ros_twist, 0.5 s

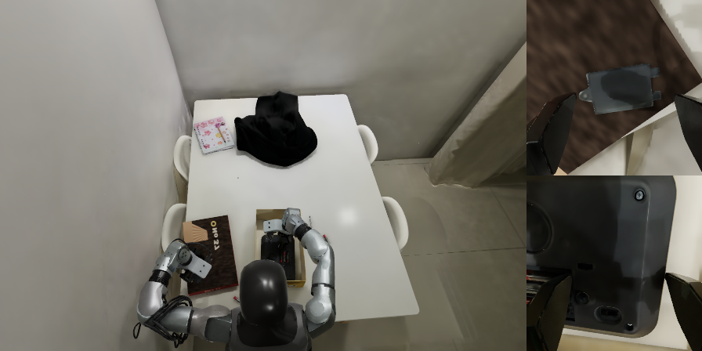R 323 -73 33, -17 21 -96, 98 -6 -19, 67. L 204 248 78, -12 -19 -97, -86 52 0, 73. Camera -94 23 1164, 54 -3 -84, -4 -100 1

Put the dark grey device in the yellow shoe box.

right_twist: {linear: {x: 0.001, y: 0.000, z: 0.000}, angular: {x: 0.00, y: 0.00, z: 0.00}}
right_gripper: {position: 0.044}
left_twist: {linear: {x: 0.000, y: 0.000, z: 0.000}, angular: {x: 0.00, y: 0.00, z: 0.00}}
left_gripper: {position: 0.074}
